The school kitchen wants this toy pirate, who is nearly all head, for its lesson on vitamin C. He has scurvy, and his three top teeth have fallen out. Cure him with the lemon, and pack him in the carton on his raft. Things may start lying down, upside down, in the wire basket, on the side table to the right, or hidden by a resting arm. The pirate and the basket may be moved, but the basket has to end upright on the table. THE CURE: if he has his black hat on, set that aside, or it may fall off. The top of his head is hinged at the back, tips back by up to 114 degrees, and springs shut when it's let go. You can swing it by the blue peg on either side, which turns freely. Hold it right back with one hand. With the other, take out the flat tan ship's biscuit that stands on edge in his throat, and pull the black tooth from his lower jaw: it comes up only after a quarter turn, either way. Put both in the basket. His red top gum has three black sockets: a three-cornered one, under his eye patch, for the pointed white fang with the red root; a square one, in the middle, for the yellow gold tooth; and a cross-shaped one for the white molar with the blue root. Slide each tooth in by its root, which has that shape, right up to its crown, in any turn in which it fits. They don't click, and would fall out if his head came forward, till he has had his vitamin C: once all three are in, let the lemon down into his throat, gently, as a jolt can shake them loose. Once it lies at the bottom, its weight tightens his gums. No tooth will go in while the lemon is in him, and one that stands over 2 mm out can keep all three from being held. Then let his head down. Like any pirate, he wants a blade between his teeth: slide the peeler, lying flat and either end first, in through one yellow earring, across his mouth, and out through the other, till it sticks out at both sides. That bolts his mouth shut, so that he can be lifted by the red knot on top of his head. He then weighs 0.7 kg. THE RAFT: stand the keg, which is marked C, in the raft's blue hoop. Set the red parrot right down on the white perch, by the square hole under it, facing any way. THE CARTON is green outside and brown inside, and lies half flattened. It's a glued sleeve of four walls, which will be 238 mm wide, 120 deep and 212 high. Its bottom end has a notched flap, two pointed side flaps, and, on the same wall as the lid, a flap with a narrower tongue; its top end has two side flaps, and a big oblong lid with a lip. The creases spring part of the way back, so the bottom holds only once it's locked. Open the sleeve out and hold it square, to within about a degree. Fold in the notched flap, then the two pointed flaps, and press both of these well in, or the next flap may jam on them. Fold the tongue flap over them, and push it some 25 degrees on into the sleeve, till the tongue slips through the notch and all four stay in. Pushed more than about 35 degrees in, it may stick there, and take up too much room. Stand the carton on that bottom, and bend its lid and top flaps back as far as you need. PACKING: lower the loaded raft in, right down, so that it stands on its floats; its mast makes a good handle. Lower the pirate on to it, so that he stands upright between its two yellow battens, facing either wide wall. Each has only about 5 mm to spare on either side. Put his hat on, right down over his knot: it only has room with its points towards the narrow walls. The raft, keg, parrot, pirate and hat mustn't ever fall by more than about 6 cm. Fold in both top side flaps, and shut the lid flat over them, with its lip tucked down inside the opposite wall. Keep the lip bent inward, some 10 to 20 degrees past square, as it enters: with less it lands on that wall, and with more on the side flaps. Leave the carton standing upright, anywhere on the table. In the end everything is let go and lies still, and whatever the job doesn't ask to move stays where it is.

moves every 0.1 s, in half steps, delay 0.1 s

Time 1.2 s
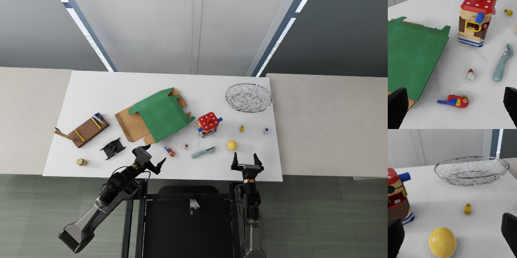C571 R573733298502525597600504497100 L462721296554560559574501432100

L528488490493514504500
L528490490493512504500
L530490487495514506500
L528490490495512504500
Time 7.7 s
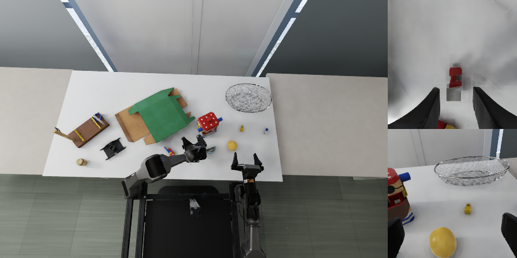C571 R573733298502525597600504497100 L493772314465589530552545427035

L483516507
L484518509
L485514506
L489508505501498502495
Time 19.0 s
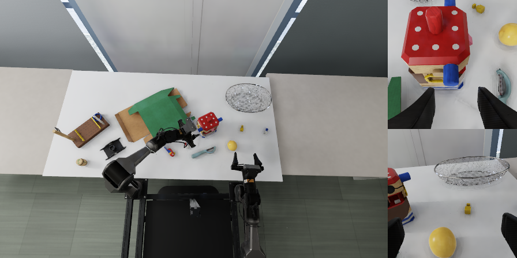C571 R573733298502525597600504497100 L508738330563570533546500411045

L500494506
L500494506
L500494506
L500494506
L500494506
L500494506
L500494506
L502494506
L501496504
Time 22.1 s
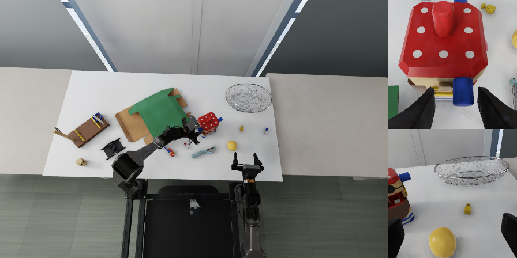C571 R573733298502525597600504497100 L513745336563569535549500413026

L507500494500504500470
L505500494500502500481
L505500494500502500481
L505500494500502500481
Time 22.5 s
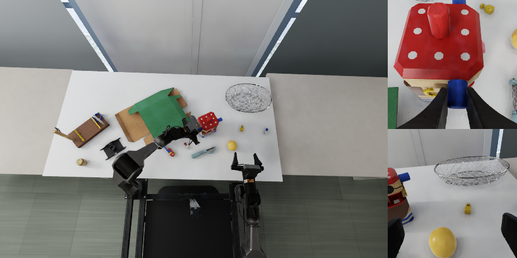C571 R573733298502525597600504497100 L513745336563569535548501412020

L505500494
L505500494
L505500494
L505500494
L505500494
L505500494
L505500494
L503500495
L503500497
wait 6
R500500500500500500460 L499486502
R500500500500500500460 L495472510
R489486505486496508460 L489462518
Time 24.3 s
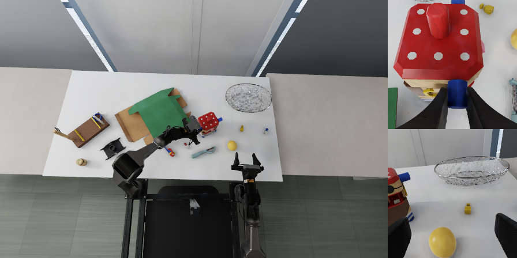C571 R573733298501526597600505497061 L514744336563570535548501412020

R478474509474494516469 L483454526
R470462517463492522482 L480450531
R466460525459494523494 L477450534
R460466535454496522500 L472456540
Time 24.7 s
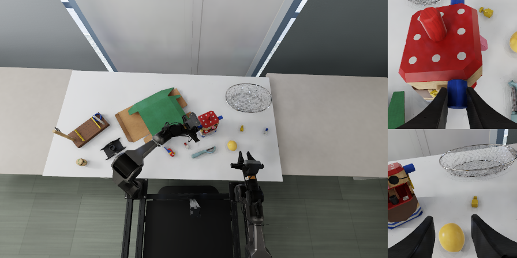C571 R568727301494544590599515499037 L512739339563570532546500411020

R458470542454498520500 L469460545
R452478550453502516500 L468466547
R454482555453506510500 L467472549
R452492562456510505500 L467482549
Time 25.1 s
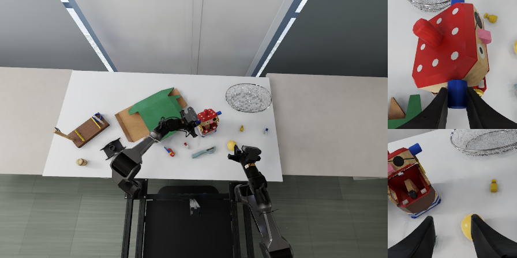C571 R561723308488563577597524496037 L510735344564570532546499411020

R450500563456510500500 L467488549
R460504547466508499500 L471494542
R459512545470508496500 L473500541
R453520547469508495500 L472504540
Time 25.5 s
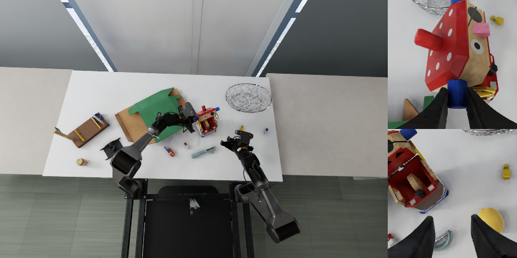C571 R553724317490578562596523486037 L507733349564569533545501411020

R448522549471510494500 L472506540
R447528547472512491500 L472512540
R446536543474512489500 L472516538
R444538544476512488500 L473520537
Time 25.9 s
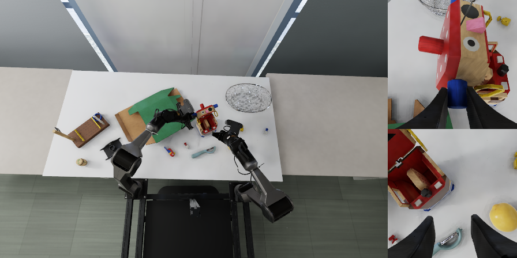C571 R541730327497589546596515477037 L504734355564569534545502411020

R461528530483510491500 L477518528
R464532525484510488500 L478522525
R465536523486510487500 L482524522
R465540523488510487500 L481526520
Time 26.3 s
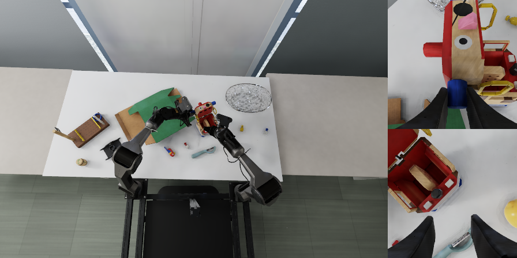C571 R535735331503592539595509472037 L502735358564568535546503411020

R470536517488508489500 L482526516
R482530516493506490500 L486522510
R491526513496504493500 L489518505
R499522511496504493500 L490514501
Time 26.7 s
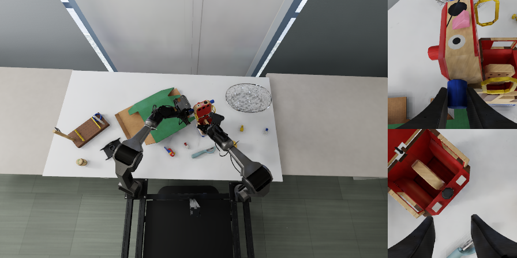C571 R530742333508594533595503468037 L501737361564568536547502412020

R499518511498502494500 L489512499
R499516511 L491512498
R499514511499502496500 L491512498
R498514513 L491512498
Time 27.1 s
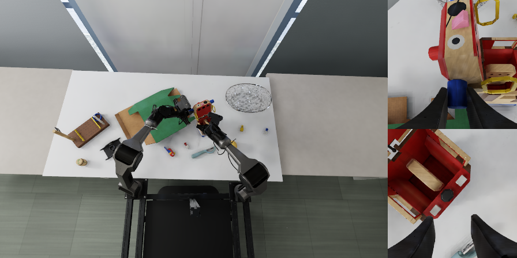C571 R530745334510594531594501467037 L501737361564568536547502412020

R496514514 L489512499
R495508512 L489512499
R497502509 L491512498
R498498509 L493512498
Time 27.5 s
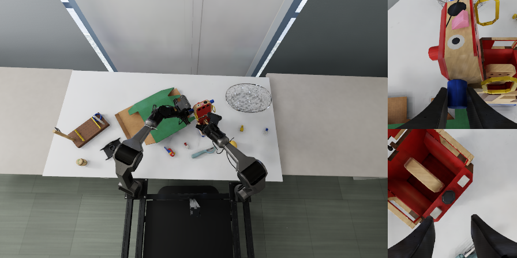C571 R529747334510595530594500467037 L501737361564568536547502412020

R500496508 L494512500
R500496506 L493512498
R498496507 L493512498
R500498506 L493512498
R500496506 L493512498
R500496508 L493512498
R500498506 L493510498
R500498506 L495508497
R500496506 L497508497
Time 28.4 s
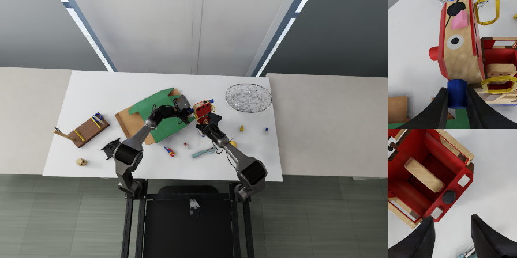C571 R529747335510595531594501467037 L500737361564568536547502412020

R500496506 L497508497
R500498506 L497508497
R500498506 L497508497
R500496506 L497508497
R500496506 L495506497
R500496506 L497506497
R500498506 L497506497
R500498506 L497506497
R500498506 L497506497
R500498506 L497506497
R499498504 L498508499
R499498504 L498512499
R499498504 L498510499
R499498504 L499510498
R499498504 L499508498
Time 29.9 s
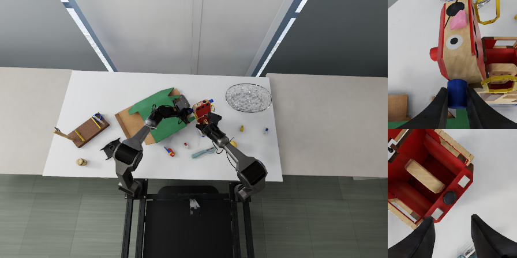C571 R529746335510594531594501467037 L500738362564568536548501413020

L501506498
L501506496
L501506496
L501506498
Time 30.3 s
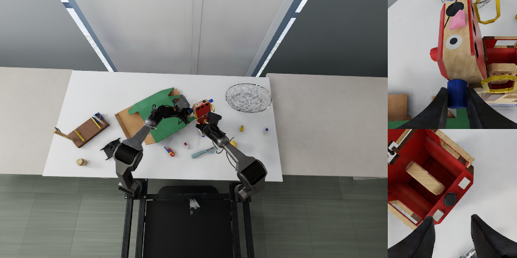C571 R529746335511594532594500467037 L500738362564568536549501413020

L501506496
L501506496
L501506496
L501506496
L501504498
L501504498
L501504498
R501514512 L499504498
R504526522 L499504498
R505528524499498498500 L499504498
R509524522 L501504498
R508520521 L501504498
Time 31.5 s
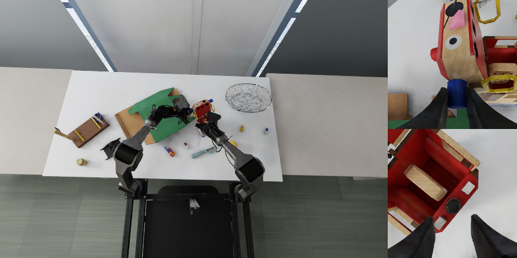C571 R529751338511594531594500467037 L500738362564568536549501413020

R508518519 L501504498
R507516517 L499504498
R508510512 L499504498
R507510510
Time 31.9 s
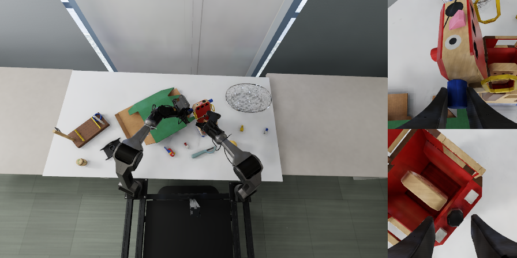C571 R530754340511594531594500467037 L499738362563568536549501413020

R507512508 L501502498
R507516508 L501502496
R508514506
R507510504500498500463
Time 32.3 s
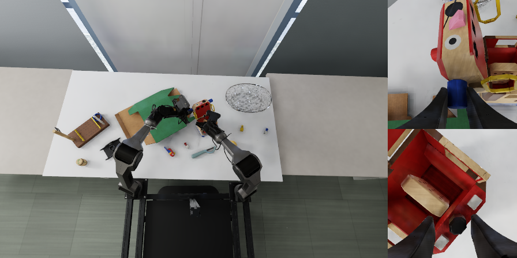C571 R529755342510594532594501467030 L499738362563568536549501413020

R508506500499498498463
R510506497499498498478
R504506499500498500485
R504506499500498500485
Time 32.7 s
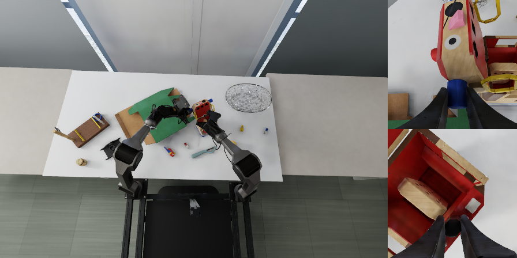C571 R530755342511594532594500467016 L499738362563568536549501413020

R504506499500498500485
R504506499
R504506499
R504506499
R502504499
R502504499
R502504499
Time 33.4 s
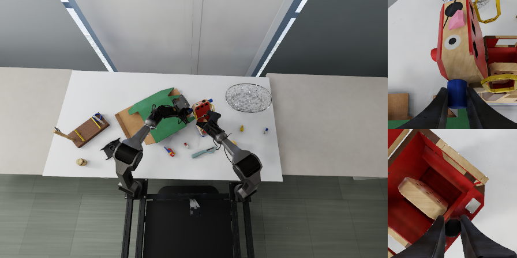C571 R530755342511594532595501467016 L499738362563568536549501413020

R502504499
R502504499
R504504499
R502504499
R502504499
R502504499
R502504499
R502504499498484499490
R502504499499466498490
R502502499499454498490
R500502500500452500490
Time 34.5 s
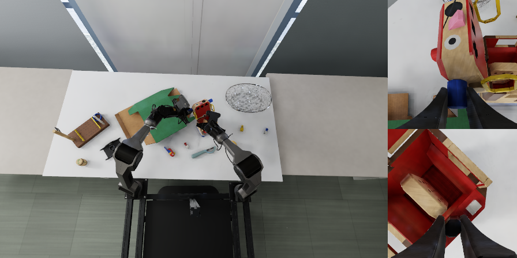C571 R530755342506594534598500482016 L499738362563568536549501413020

R500502500500452500490
R499502502500450500490
R499502502500450500490
R499502502500450500490
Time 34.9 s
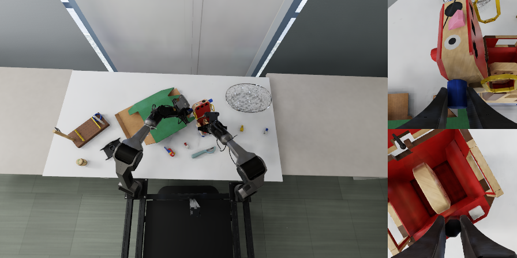C571 R530755342496594533599500511016 L499738362563568536549501413020

R499502502500450500490
R499502502502450499490
R498502501502450499490
R496502501500450500490
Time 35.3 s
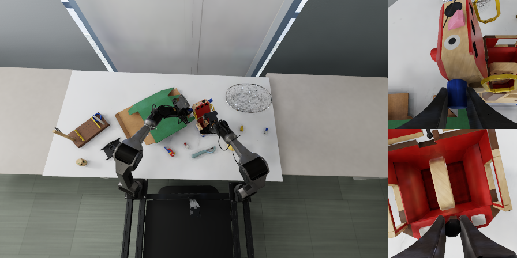C571 R530755342487594531592500539016 L499738362563568536549501413020

R496502501500450500490
R498502501500450500490
R498502501500450500490
R496502501498450499490
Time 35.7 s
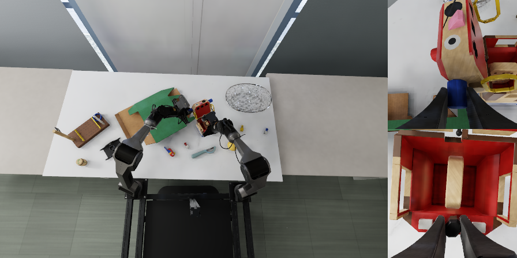C571 R530755341478594527577500563016 L499738362563568536549501413020

R496502501498450499490
R496502501498450499490
R496502501498450501490
R498502501498450501490
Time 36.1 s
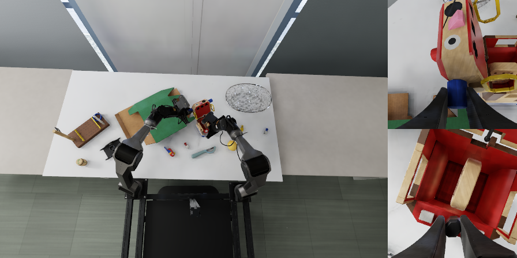C571 R530755341471594519553499585016 L499738362563568536549501413020

R498502501498450499490
R498502501498450499490
R496502501498466501490
R498502501496482501490
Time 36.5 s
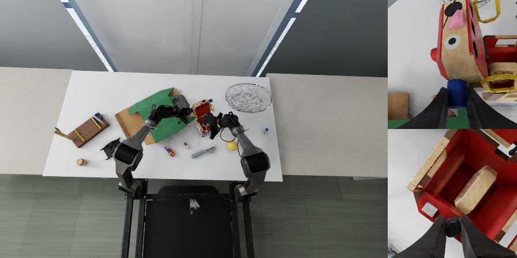C571 R530755341468594512532499595016 L499738362563568536549501413020

R498488501496494501490
R498474501
R498462501
R498448499
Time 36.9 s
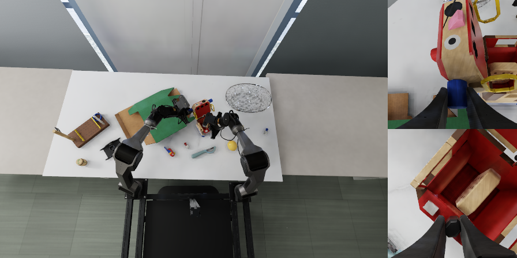C571 R530755341468594510529500596016 L499738362563568536549501413020

R498454501
R496462501
R496470499
R496472499
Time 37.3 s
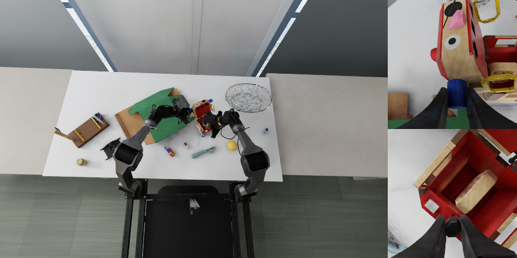C571 R530753342469595509529500596016 L499738362563568536549501413020

R496472499
R493472498
R493472498
R493472498
R493472498
R493472498
R493478498
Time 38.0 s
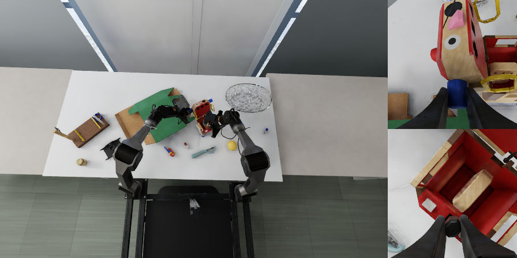C571 R530751342468594511530499596016 L499738362563568536549501413020

R494486495
R497494497
R497496497
R495496497
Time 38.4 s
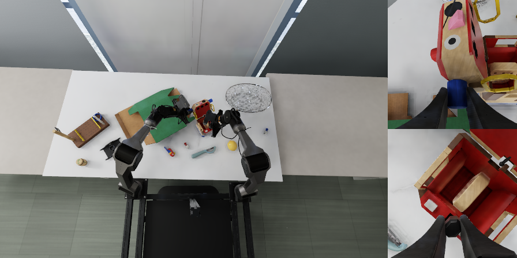C571 R530749342468594511530499595016 L499738362563568536549501413020

R496496499
R498496499
R497498497
R497498497
R497498497
R497498497
R497498497
R497498497
R520466519502508501490
R543434539505516503490
R560426553507522502490
R564438554507522502490
R563454550504520501490
